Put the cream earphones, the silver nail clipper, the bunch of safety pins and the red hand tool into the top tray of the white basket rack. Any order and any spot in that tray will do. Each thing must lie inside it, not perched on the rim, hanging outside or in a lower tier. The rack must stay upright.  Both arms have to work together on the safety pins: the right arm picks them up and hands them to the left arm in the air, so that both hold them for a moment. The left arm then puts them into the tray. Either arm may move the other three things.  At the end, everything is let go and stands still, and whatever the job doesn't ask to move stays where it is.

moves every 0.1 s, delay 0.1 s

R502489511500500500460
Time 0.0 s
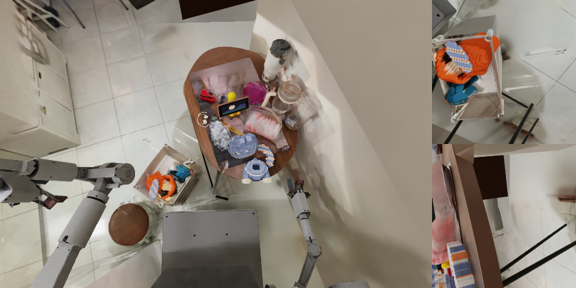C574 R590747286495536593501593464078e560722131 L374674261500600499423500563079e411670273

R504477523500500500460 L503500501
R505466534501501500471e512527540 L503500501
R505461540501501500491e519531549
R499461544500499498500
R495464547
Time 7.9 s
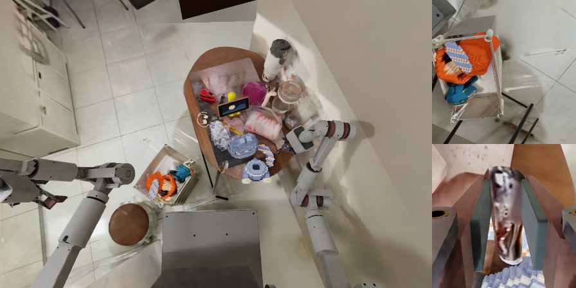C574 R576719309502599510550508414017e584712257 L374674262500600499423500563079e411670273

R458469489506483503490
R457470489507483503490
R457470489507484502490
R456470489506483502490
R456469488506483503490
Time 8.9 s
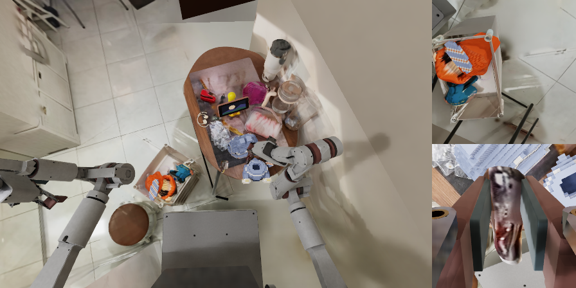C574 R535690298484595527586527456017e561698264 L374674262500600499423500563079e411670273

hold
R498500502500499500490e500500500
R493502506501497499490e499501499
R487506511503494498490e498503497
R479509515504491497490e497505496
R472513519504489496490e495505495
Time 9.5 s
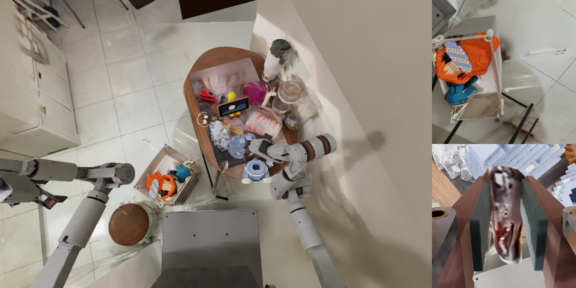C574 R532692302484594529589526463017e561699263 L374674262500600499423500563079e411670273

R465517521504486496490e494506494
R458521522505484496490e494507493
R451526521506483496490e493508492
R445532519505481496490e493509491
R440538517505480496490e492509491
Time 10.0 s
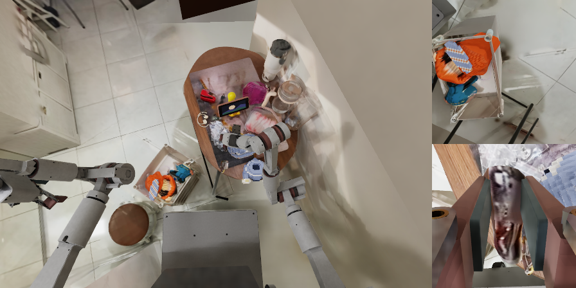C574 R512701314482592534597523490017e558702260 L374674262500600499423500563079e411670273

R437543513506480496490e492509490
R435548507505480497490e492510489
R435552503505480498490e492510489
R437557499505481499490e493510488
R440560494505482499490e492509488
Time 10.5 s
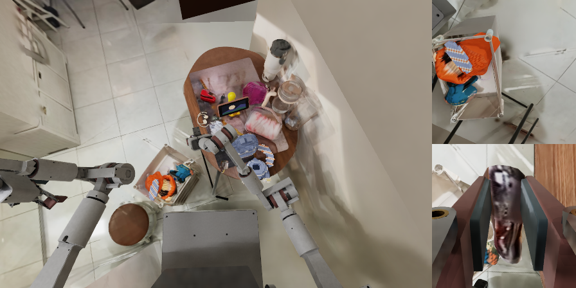C574 R473728321472589536593516534017e553708253 L374674262500600499423500563079e411670273

R444561491505482499490e492508488
R449561489504484499490e492508489
R456561487505486500490e493507489
R461559486505487500490e495508488
R469556487505488500490e494507489
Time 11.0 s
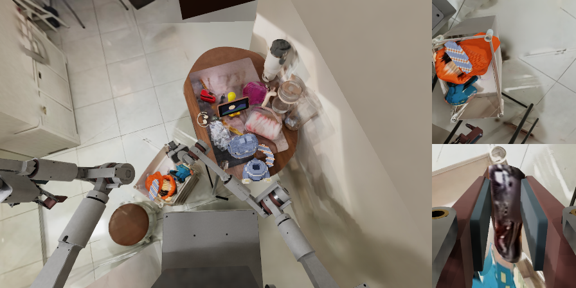C574 R446757317461585534579511561017e550712248 L374674262500600499423500563079e411670273

R474550488506490501490e495507490
R481547490505492500490e495506491
R486542492505492500490e495504492
R489535493505494500490e496504493
R493529495504496500490e496503494
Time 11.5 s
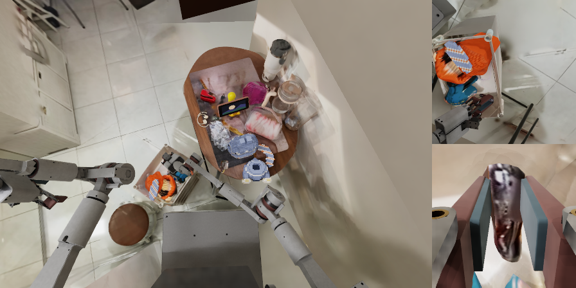C574 R432785312453581536565504576017e547716242 L374674262500600499423500563079e411670273

R495522496503496500490e497502495
R498516498503497500490e498502497
R498509499e499501498
R500504499e499500499
hold
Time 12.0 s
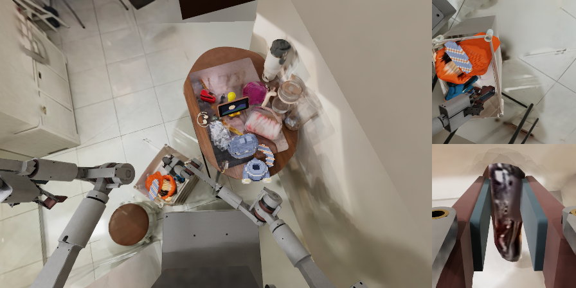C574 R429794311451579537561500579017e546717240 L374674262500600499423500563079e411670273

hold
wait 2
R500500500500500500540
R500500500500500500540
R502495498500500500540
R504489497500500500529e503508492
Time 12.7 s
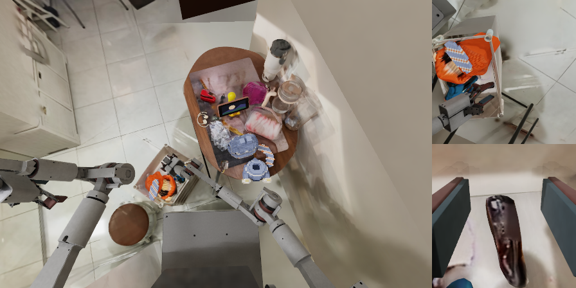C574 R429794310451579537561500580050e547717240 L374674262500600499423500563079e411670273

R507479495500500500515e508510492
R509471491499500501507
R510468493
R511468494
R512463493500501500500
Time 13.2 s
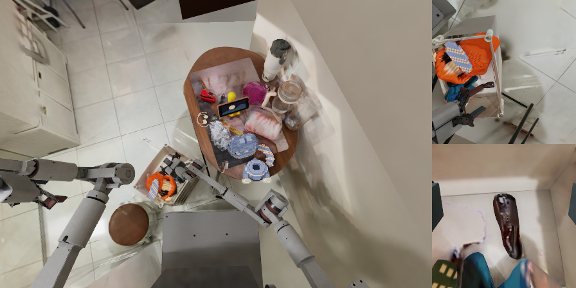C574 R434780306451579537560500580071e553721239 L374674262500600499423500563079e411670273

R512458493
R516462494498508501500
R521468496496516502500
R520476496495517503500
R519482497494516503500e503500502
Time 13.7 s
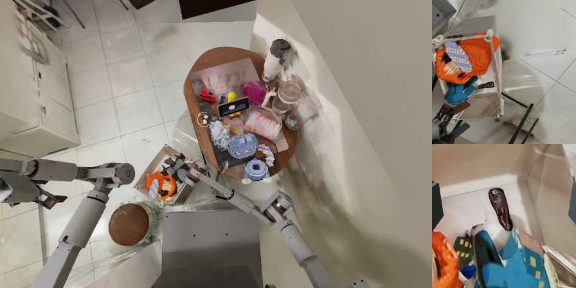C574 R442763303455580540570504571071e557722240 L374674262500600499423500563079e411670273

R518486497494516502500e502497505
R518486499495517502500
R518486498495517502500
R518487497494516502500
R517486497494516502500e498496505
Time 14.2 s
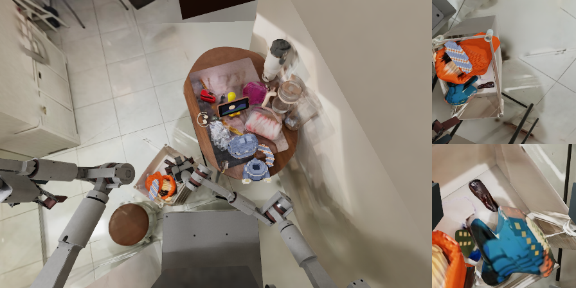C574 R453755302466583544589514543071e556722239 L374674262500600499423500563079e411670273

R517486497495517502500e499494507
R518486499495517502500
R518487498494517503500
R518487497495517503500
R518487497495516502500e498492509
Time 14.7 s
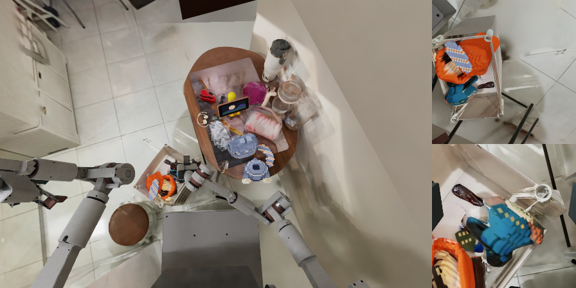C574 R464748300477587544597521509071e554720240 L374674262500600499423500563079e411670273

R517486497494516502500e499490513
R518485500495517502500
R519487499495517502500
R518487497494516502500
R518486497494517502500e499490511
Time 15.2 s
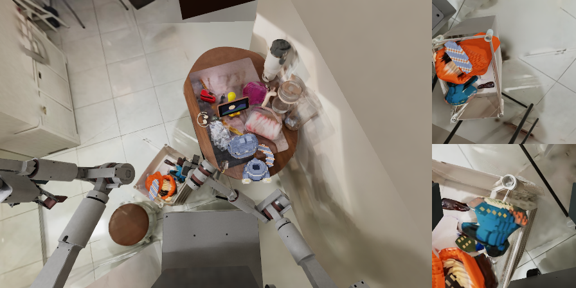C574 R475741298489592539593523471071e551717243 L374674262500600499423500563079e411670273

R517486497494517503500e501489513
R518486499495516502500
R519487499495517502500
R518487498495517502500
R517487497494517502500
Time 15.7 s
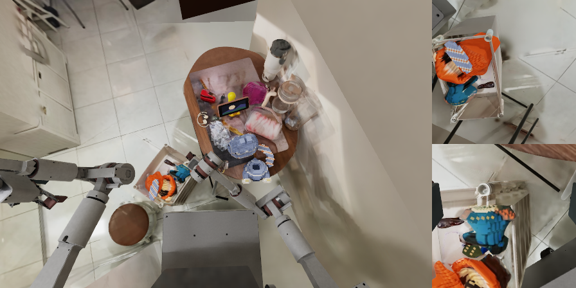C574 R486734296497595531577522440071e550713247 L374674262500600499423500563079e411670273

R517486497494517503500e501490511
R518486498494517503500e504490512
R520487500495517502500
R518487498495517502500
R518487497494517502500
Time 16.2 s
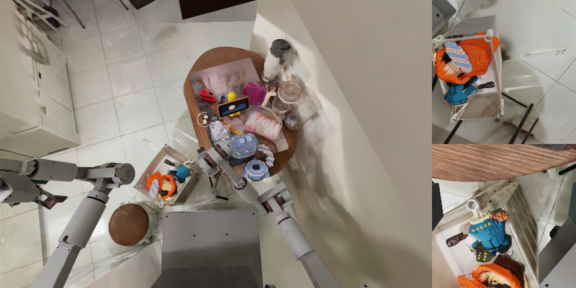C574 R496726294501598520551517416071e549709250 L374674262500600499423500563079e411670273

R518486497494517502500
R518487498494517502500e504492510
R517487498494517502500e506492510
R519486499495517502500
R518487498495517503500
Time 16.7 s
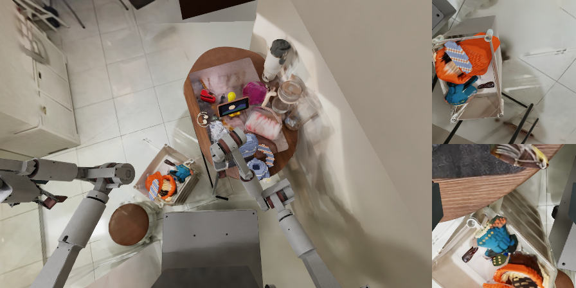C574 R506719293502600508520507402071e549705254 L374674262500600499423500563079e411670273

R517489497495515502500
R515489498495514502500
R508494500497508501500
R502498501e505498504
Re505499503
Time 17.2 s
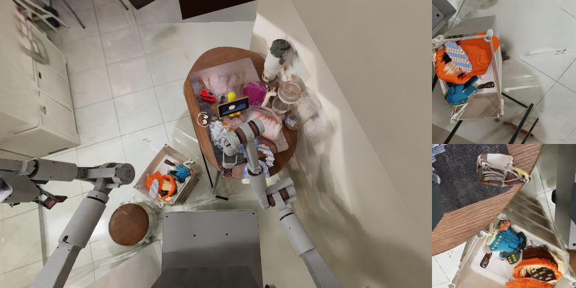C574 R513714292500600500497500400071e550703255 L374674262500600499423500563079e411670273

hold
hold
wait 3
R498518502500499500500e504511493
R493557505500497500500e510532477
R492586501500496500500e515545464
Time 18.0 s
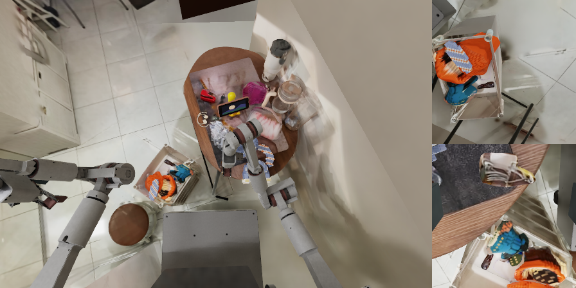C574 R512721293500600501498501400071e552705254 L374674262500600499423500563079e411670273

R495571495499497500500e513537468
R499531494e506515486
R500506498
hold
hold
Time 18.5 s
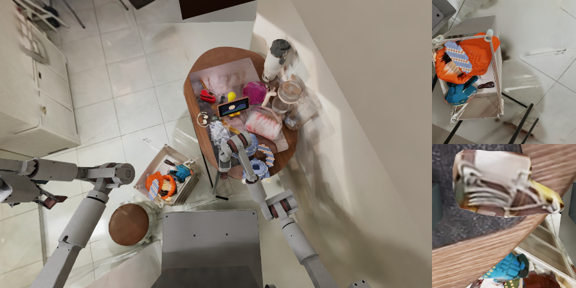C574 R510743292500600500502500400071e556718244 L374674262500600499423500563079e411670273

hold
R500501500
R500503500
R500504500
R500503500e509500505
R500503500e510499506
R502504501
R501504500
R500500500
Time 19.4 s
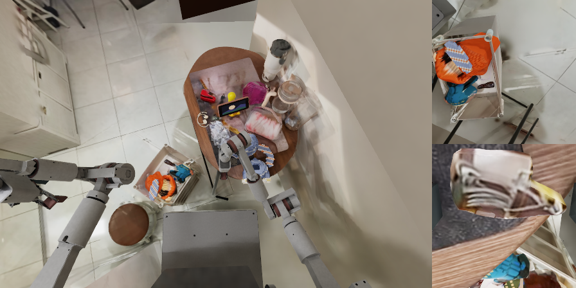C574 R510744292499600500502500400072e559718245 L374674262500600499423500563079e411670273

R500500500
R500501500
R500499499
R500498499
hold
R500498500
R501496499
R500497500
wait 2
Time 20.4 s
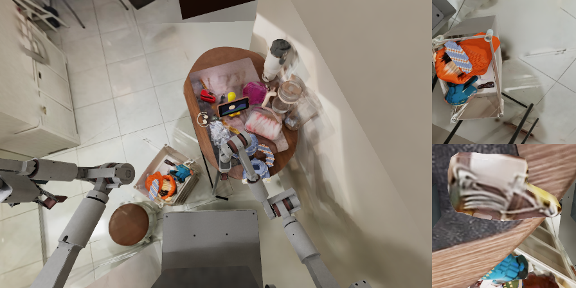C574 R510744292500600500502500400073e559718246 L374674262500600499423500563079e411670273

hold
R500500500500500500460
R500500500500500500460
R500500500500500500460
R500501499500500500460
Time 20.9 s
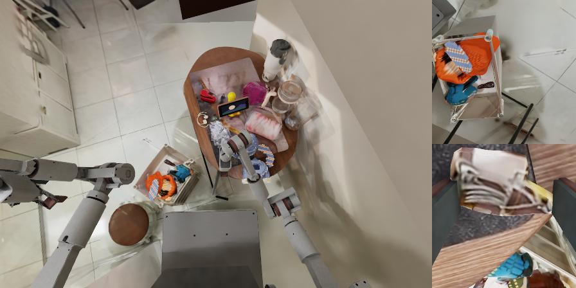C574 R510743293499600502501502400054e559717246 L374674262500600499423500563079e411670273

R500501499500500500460
R500500499499500500460
hold
hold
hold
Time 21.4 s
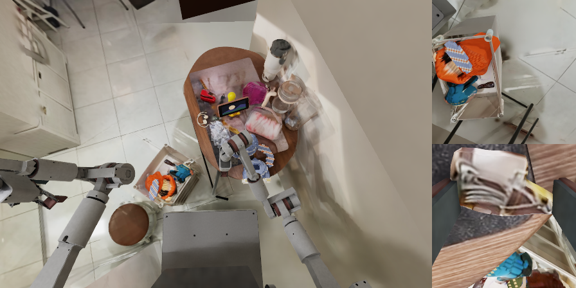C574 R510743293499600501501501400054e558717247 L374674262500600499423500563079e411670273

hold
R498499502500498501490e500499501
R493493510498494506490e500494507
R485484520497489512490e500487514
R479473528497485517490e499480520
R474461533498482522490e499475523
R471451535500481527490e499472525
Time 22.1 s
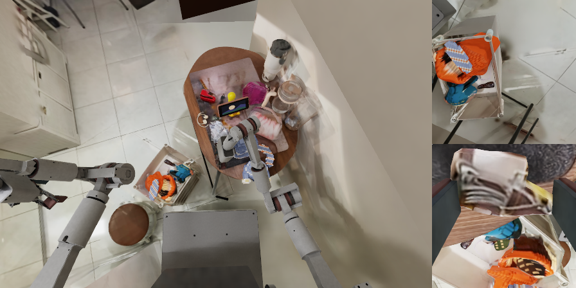C574 R502734301479598494523499403054e558711252 L374674262500600499423500563079e411670273

R470441534502481529490e500470524
R471435533505482529490e500469523
R475433529507485529490e500471520
R481438522507488525490e500475516
R487450516506491519490e501479512
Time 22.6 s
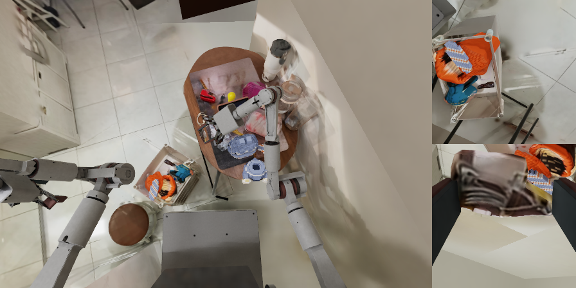C574 R486701318434574486549527417054e558696264 L374674262500600499423500563079e411670273

R492469510503495512490e500487507
R498489504501498504490e500495503
hold
hold
hold
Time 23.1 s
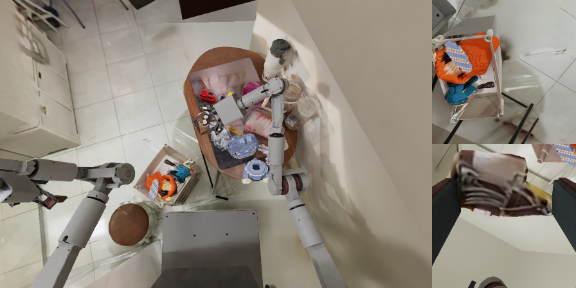C574 R484690322425564484549538422054e558691267 L374674262500600499423500563079e411670273

hold
Le499500500
L499500499498500499500e499500500
L498501498495499498500e499500500
L498503498493499497500e499501500
L497504498491499496500e498501500
L496504497489499495500e497500500
L495505496487499493500e497500500
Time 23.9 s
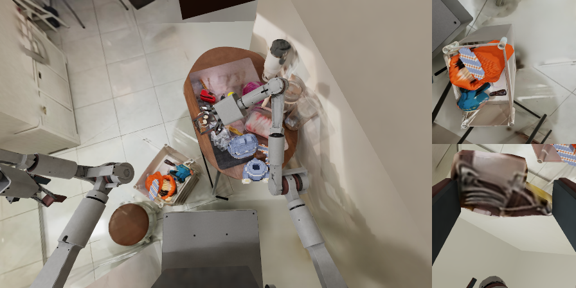C574 R484690322425564484549538422054e558691267 L373675261505599488422512562079e410670273

L495506497485500492500e497500500
L494506497484501492500e497501500
L494507497483501491500e497501500
L494509497482502490500e497501500
L494511497481503489500e497501499
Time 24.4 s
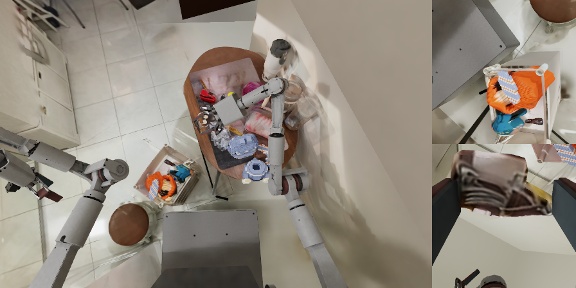C574 R484690322425564484549538422054e558691267 L370679259519589459427541555079e409670273

L494512498481504488500e497501500
L494513499481506487500e496501500
L494515500481508486500e497501500
L495518501481509486500e497500500
L497519503482510485500e497500500
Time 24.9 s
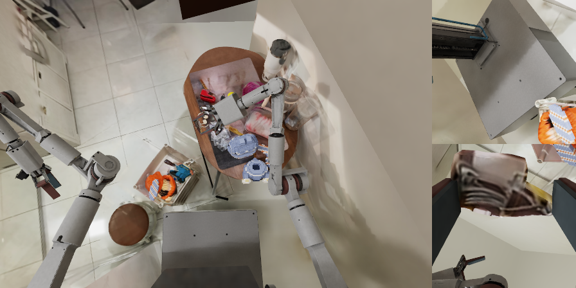C574 R484690322425564484549538422054e558691267 L367686258531562428446574541079e407671273

L498521504484512484500e496500500
L500523505486514483500e497500500
L503525507487515482500e497499500
L505526509489516482500e496498500
L508527511492517481500e497498500
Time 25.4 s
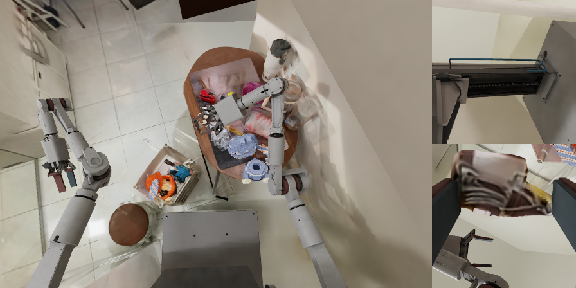C574 R484690322425564484549538422054e558691267 L367699261523530407481595526079e406671273

L511528513494518481500e497498500
L515527514496518481500e497498500
L519526516498518481500e497498501
L522525518501518481500e497498501
L525522519503518481500e498497501
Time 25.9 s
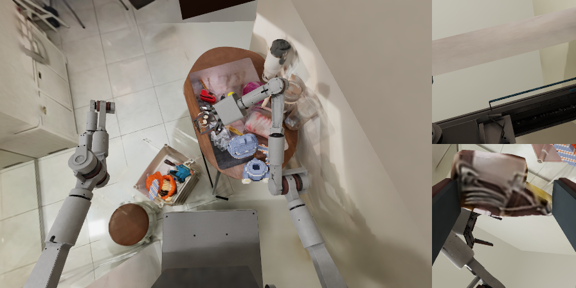C574 R484690322425564484549538422054e558691267 L375714269498518402523596517079e404670273

L529519521505517482500e497497501
L532517523507516482500e496497501
L532512523509515483500e497497501
L532507524510514484500e498497501
L532503524511513484500e500499501
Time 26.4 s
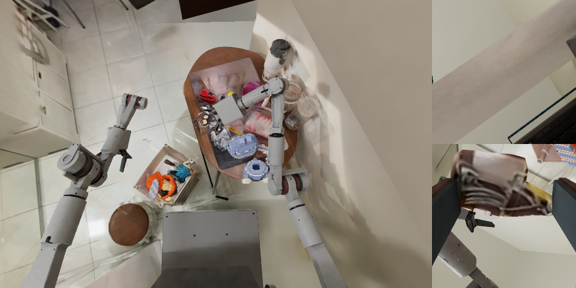C574 R484690322425564484549538422054e558691267 L392723281476535409557581516079e403668273

L534501524511511484500e499498501
L531497524512510486500e501496501
L531494522512509487500e496497501
L527491521512508488500e497497501
L525489520512507489500e497497501
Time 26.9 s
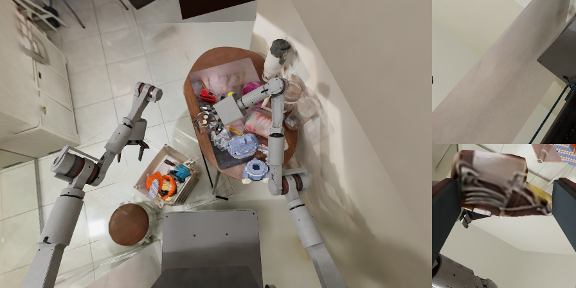C574 R484690322425564484549538422054e558691267 L409722294472560425579558518079e402667274

L521489518511506491500e499497501
L518489515509504492500e500497501
L515489513508503493500e500497501
L511491511506503495500e500498501
L508493508504502496500e500498501
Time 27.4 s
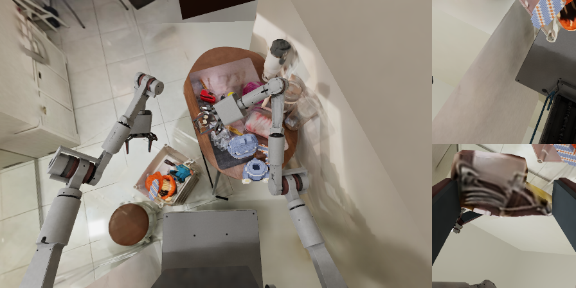C574 R484690322425564484549538422054e558691267 L419717302477576439588543519079e401666274

L504495504503501498500e498499500
L501498502e498500500
hold
hold
hold
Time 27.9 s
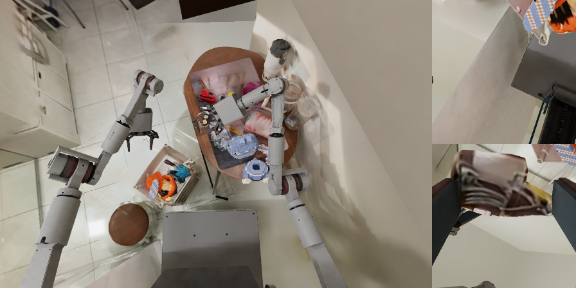C574 R484690322425564484549538422054e558691267 L421715304478579442590540519079e401665274

hold
L502501503502500499500e498500500
L508504511507500495500e492500500
L515507522513499491500e485500500
L522506531517499488500e480499499
L531501536521499484500e474499498
L539491537523498481500e469500497
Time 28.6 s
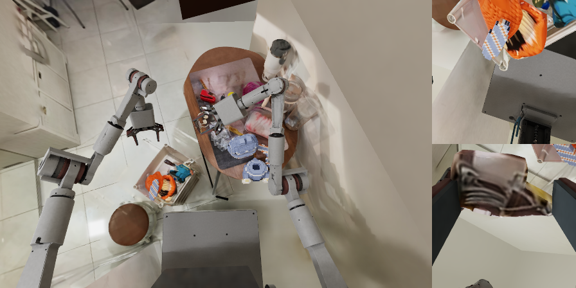C574 R484690322425564484549538422054e558691267 L430718315493592462594519527079e394665274

L545481534523498479500e467499496
L550470526522499477500e466498494
L550461516519500477500e466498493
L549455504517501477500e468497492
L545452493514502478500e469498491
